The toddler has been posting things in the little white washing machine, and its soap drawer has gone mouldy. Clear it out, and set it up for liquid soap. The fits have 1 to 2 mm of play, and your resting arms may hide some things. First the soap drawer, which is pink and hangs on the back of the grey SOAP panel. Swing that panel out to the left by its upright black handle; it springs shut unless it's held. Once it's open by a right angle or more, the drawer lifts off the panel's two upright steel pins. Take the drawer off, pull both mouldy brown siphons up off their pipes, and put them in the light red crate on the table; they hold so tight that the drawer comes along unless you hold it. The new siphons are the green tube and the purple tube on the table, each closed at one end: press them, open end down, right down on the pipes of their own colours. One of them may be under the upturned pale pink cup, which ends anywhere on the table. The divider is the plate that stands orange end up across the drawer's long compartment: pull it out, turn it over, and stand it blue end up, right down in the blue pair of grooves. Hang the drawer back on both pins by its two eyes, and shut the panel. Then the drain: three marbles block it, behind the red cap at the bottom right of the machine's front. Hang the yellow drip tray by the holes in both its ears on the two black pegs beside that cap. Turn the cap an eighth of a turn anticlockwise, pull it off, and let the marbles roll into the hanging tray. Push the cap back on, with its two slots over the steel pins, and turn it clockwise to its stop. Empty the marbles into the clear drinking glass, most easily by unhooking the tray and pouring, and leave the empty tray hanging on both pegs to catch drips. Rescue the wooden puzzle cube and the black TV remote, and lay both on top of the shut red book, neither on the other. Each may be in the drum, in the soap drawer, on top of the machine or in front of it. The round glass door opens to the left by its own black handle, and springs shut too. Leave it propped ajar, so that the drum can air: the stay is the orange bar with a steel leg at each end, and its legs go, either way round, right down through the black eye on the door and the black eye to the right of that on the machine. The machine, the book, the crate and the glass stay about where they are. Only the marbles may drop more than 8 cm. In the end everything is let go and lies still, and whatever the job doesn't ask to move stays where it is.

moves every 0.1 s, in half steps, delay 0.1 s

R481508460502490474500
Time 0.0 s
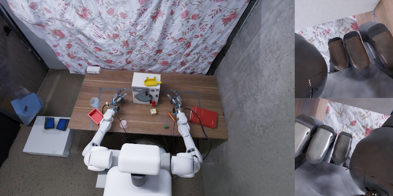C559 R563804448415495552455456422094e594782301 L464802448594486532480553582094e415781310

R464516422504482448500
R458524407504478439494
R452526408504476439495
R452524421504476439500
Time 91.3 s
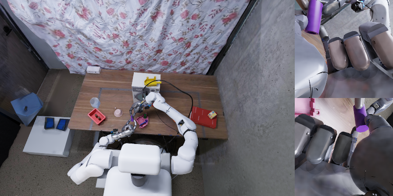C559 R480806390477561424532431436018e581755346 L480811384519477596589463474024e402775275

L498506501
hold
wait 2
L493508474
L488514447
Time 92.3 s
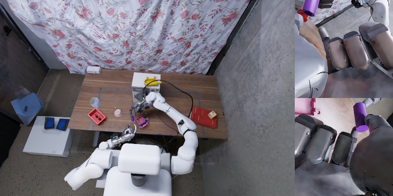C559 R481806390478563425534433434018e583755345 L481816375514491599589457483030e400771267

R591500514556474516490 L544504502446486483500
R585512507555472519490 L544504502446486483500
R583536504555472519490 L543506505444486484500
R587554507554474517490 L542504507446488483500e491498521
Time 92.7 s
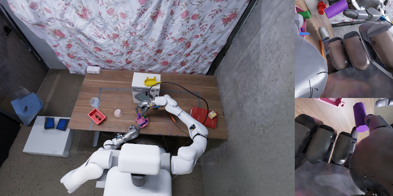C559 R497806394480586452555470422018e600754336 L488819376504531595583446514030e397768265

R574566504540478513490 L543500509449488484500e498508530
R563570503531484511490 L543502514447486485500
R534564500517492507490 L545500513446486483500
R517560498 L544498515448486482500
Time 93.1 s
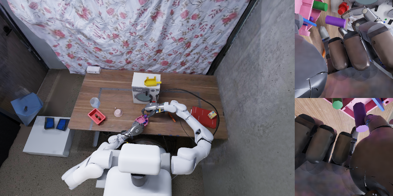C559 R510817396476594476568498426018e607756328 L496823377500567574574450545030e398770269

R501532497 L526492516472492490500
R498512496 L509488513
L502496504
hold
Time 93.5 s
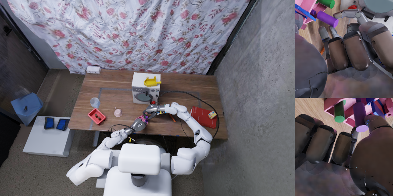C559 R512823396476594477568499426018e606758327 L500822379501579562569454557030e401774274

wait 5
R501506497
R501510497
R500512496
R500512496
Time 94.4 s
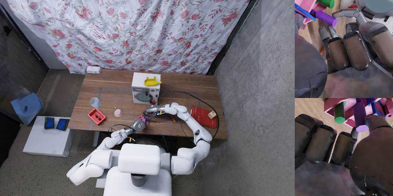C559 R512824396476594477568499427018e606758327 L500822379501579562568454557030e401774274

R501508497
R502504499
R500504500
R499508498
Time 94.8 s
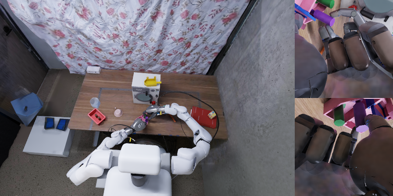C559 R512825395476594477568499427018e605759327 L500822379501579562568454557030e401774274

R499510498
R499512498
R499512498
R501510497
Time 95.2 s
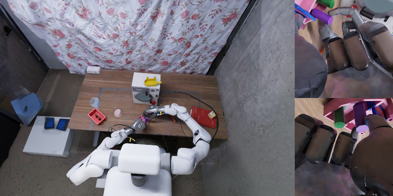C559 R512827395476594477568499427018e605759328 L500822379501579562568454557030e401774274

R502506499
hold
hold
hold
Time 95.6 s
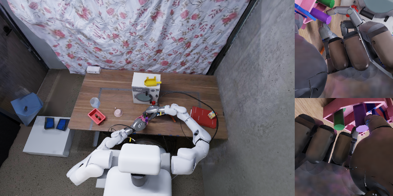C559 R512828395476594477568499427018e604759328 L500822379501579562568454557030e401774274

R500512500
R500520500
R501522497
R499520498
R501520497
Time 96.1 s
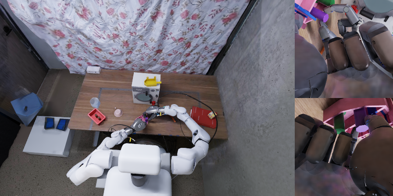C559 R512831396476594477568500427018e603760328 L500822379501579562568454557030e401774274

R501518497
R502510499
R502504499
R501504497
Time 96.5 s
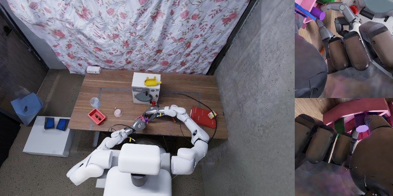C559 R512833395476594477568500427018e602761328 L500822379501579562568454557030e401774274

R501504497
R501504497
R502504499
R502504499
R501504497
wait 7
R502502499499500498514 L500472509497490477500
L502446517493480452500
R502500499500500500509 L497440520491476444500
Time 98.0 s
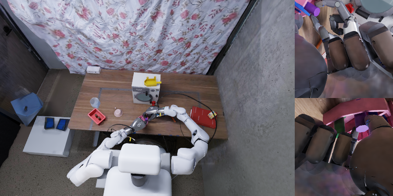C559 R512834395476594477568499427021e602761328 L502817380509579561560447560030e403775272

R496492502 L494444519489476445500
R502466508 L495444521489476445500
R506440511 L498444522489474445500
R509430495495508512509 L499448528488474443500
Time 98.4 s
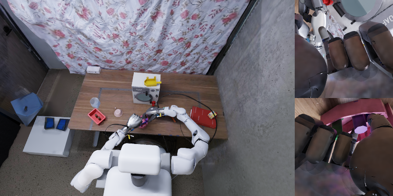C559 R512832394477594475568497427025e604761327 L502804385531575559523434572030e411778263

R508432476489514522509 L502448530490476442500
R513466439478522532519 L503454537489476445500
R509486414472528542516 L503456541488476443500
R509504439481516524508 L505456549490476442500
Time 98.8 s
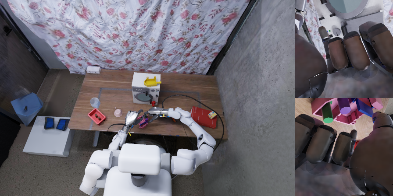C559 R513821387456585470558501419043e611759319 L502793392549563560483439578030e425782259

R504506473494504505500 L507460553491476444500e580522515
R497486504 L508462559491476444500e584520524
R500486509 L510464562490478442500
R500490509 L510466567490478442500
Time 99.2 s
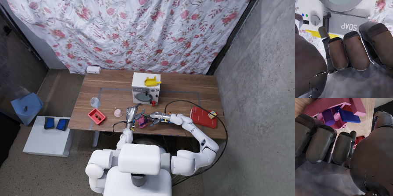C559 R514822381450580467555500416047e614760312 L503784403561544566448460575030e441786261

R499490507e498502501 L506482542494486467500e549508529
R500492504e498502501 L505494513500496491500e497506520
R499496503e498500501 Le475506513
Re499500503 L502504499e472504512
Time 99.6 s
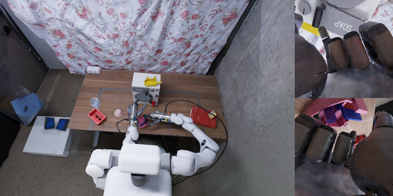C559 R515821382449580468554500416047e614760312 L503780410563533570435474571030e450788266

L505488527495490478500
Re498502501 L505486527495490478500e526504525
Re498502501 L506492512499496489500e493506522
Re498500501 Le471506518
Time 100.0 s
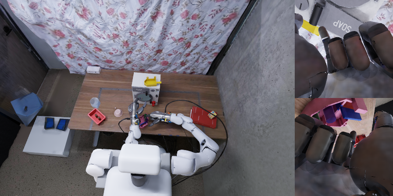C559 R514821382449580468554500416047e614760312 L504778413563528572430482569030e452789270

L503490528495490478500
Re498500501 L503490528495490478500e526502527
Re498500501 L506492512500498491500e496504522
Re498500501 L500504500e473506517
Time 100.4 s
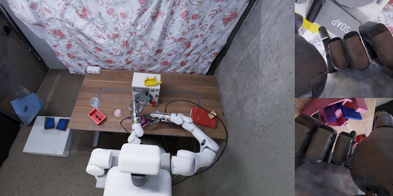C559 R514821382449580468554501416047e614760312 L504776417563522575425491566030e454790274

L503492528495490478500
L503490528495490478500
L506494512498496492500
L498506501
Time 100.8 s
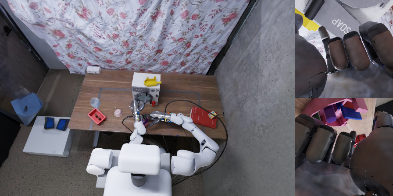C559 R514821382449580468554501416047e614760312 L505774421562517577422500563030e457790278

L500508500
L500506500
L499506498
hold
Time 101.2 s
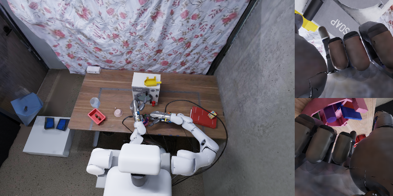C559 R514821382449580468554501416047e614760312 L505775421561517577422500562030e457790278

hold
hold
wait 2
R486524507500502500500 L510504520
R473546517500504500500 L521508541500502500500
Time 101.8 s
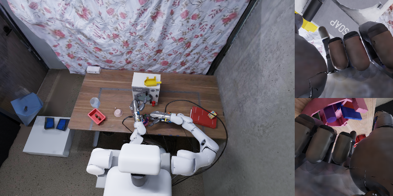C559 R514822382449580468554501416047e614761312 L505776421561518577422500562030e457790279

R467550510 L526506545
R470546502498504501500 L522504543
R476534497 L520504535
R482526491 L519502528
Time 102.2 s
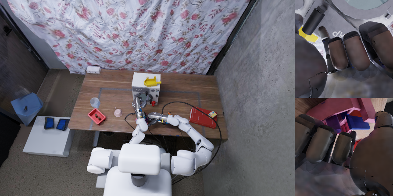C559 R508831384449580469552500415047e608766314 L509778429562518576422500563030e460790287

R491514496500500500489 L514500518501500497492
R497506499500500500489 L507498510501500497492
R499500503500500500493 L505498504500500500486
L505498504500500500489
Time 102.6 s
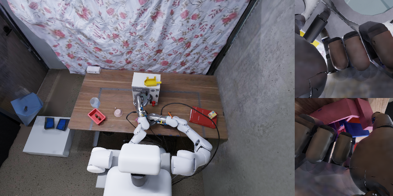C559 R507834382449580469552500415038e607767314 L512778432562518576422500563021e461789290

L501500493500506500500
L497500481500510500500
R498500501500500500494 L484502465500514500500
R500500500500500500494 L477502456500516500500
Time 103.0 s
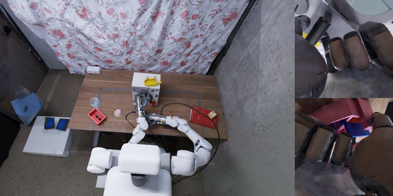C559 R507834383449580469552500415037e607767314 L512778431565518574425500566013e460790289

L466502452500518500500
L462502452500518500500
R500500500500500500495 L453502457500518500500
R500500500500500500495 L450504461500518500500
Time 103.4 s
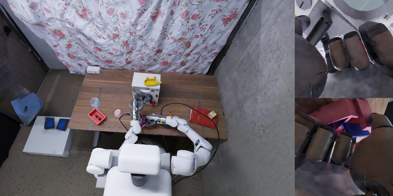C559 R506834382449580468552500415030e607768314 L506778421575517564435501576013e446791280

R500500500500500500494 L446502465501518502500
R500500500500500500494 L443502469501520502500
R500500500500500500494 L440502475501520502500
R500500500500500500504 L438502481499518503500
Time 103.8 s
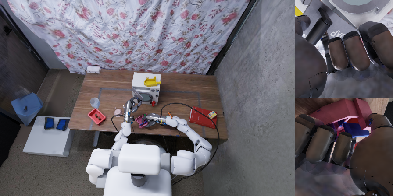C559 R506834382449580468552500415029e607768314 L496778414584516552447501585013e432789274

L437502488499518503500
L437502492501518502500
L435502500501518502500
L435502505501518502500
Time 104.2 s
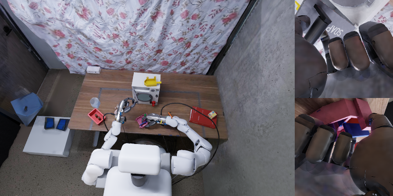C559 R506834382449580468552500415029e607768314 L484778411590517540460501592013e420785274

L436504511501518502500
L439504516501518502500
L448502518501514502500
L456500519501510502500
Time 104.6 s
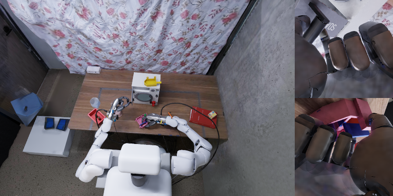C559 R506834382449580468552500415029e607768314 L474778412595516528472501596013e411782279

L477500512501506502500
L490500507
hold
hold
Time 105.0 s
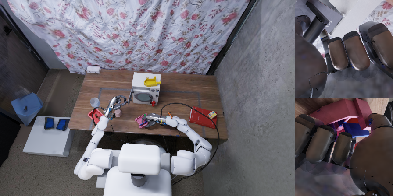C559 R506834382449580468552500415029e607767314 L468778415596517524476500597013e408780283

hold
R498474501
R499448503500502500500
R495418516503512501500
R489402526503520501500
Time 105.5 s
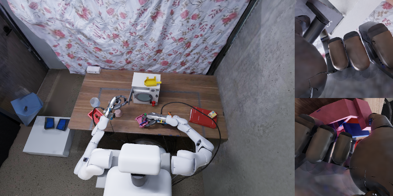C559 R507828383448580469550499413029e610765313 L468778415596517524476500597013e408780283

R484390531503524501500
R482384534503528501500
R483380536503530501500
R481380537502530499500
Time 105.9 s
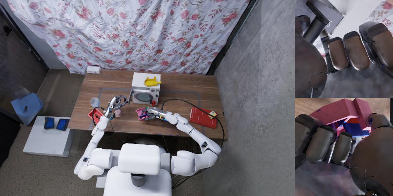C559 R505808391444580480532499405029e617759308 L468778415596517523476500597013e408780283

R479382542502534499500
R478380548504536500500
R475380551505538502500
R472380555505542502500
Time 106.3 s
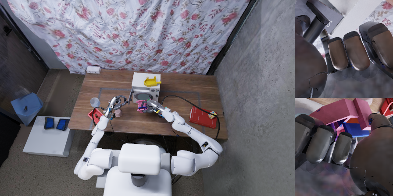C559 R503790400443582493509497400029e618757310 L468778415596517523476500597013e408780283

R468392551504538500500
R461404545504532500500
R450442530504518503500
R443472516504504503500
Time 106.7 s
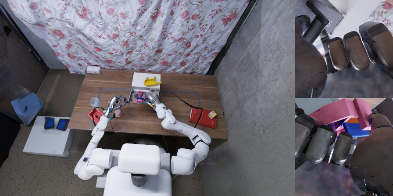C559 R497769412444582511479499402029e604761327 L468778415596517523476500597013e408780283

R467498506
R491498505
R503496505
R502496504
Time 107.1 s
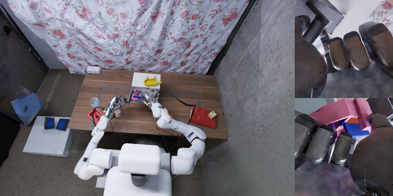C559 R491768413443581512478499402029e598761332 L468778415596517523476500597013e408780283

R501496502
R502496504
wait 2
R493498504
R485500506
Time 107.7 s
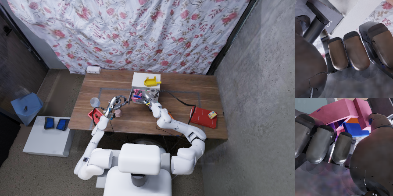C559 R491768413443581512478500402029e597761332 L468778415596517523476500597013e408780283

R479504507
R480508506499498498500
R488504504
R496500500
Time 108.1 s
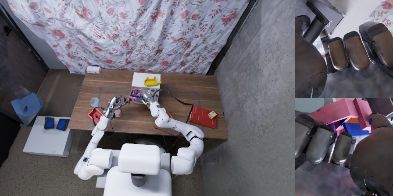C559 R488768415444582513478500402029e595761334 L468778415596517523476500597013e408780283

hold
R496502497
R496502497
R498502496
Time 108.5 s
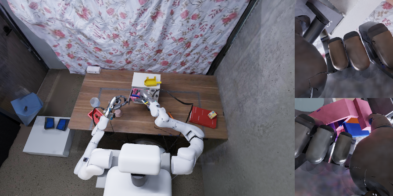C559 R488768415444582513478500402029e595761334 L468778415596517523476500597013e408780283

hold
hold
R500504500
R500504500
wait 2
R500506500
R500508500
R500510500
R501510502
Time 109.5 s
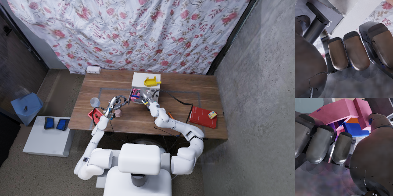C559 R488769415444582512479500402029e595762334 L468778415596517523476500597013e408780283

R500510500
R500510500
R500510500
R500510500
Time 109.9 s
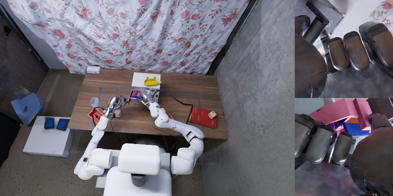C559 R488770415444582512479500402029e595762333 L468778415596517523476500597013e408780283

R500508500
hold
hold
hold
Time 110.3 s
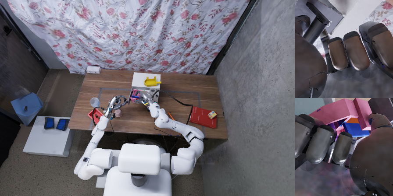C559 R488772415444582512479500402029e595763333 L468778415596517523476500597013e408780283

hold
R500504500501500497500
R500508500501500493500
R500514500
R500516500
R500512500
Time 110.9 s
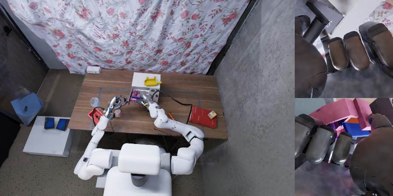C559 R488773415446583513479501402029e595762333 L468778415596517523476500597013e408780283

R500506500
hold
hold
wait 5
R500502500499500498514
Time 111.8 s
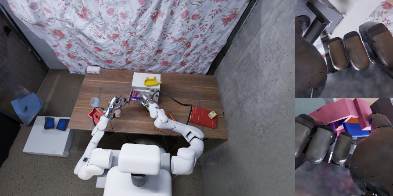C559 R488774415446583513479501402029e595762333 L468778415596517523476500597013e408780283

R500502500499500498509
R500500500498500501515
R500492500501500502514
R516462496500500500507
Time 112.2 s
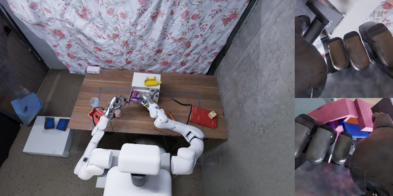C559 R488775415447584512478500402039e595762333 L468778415596517523476500597013e408780283

R530436493
R554416521504496495500
R570416543504490491500
R584422562504488487492
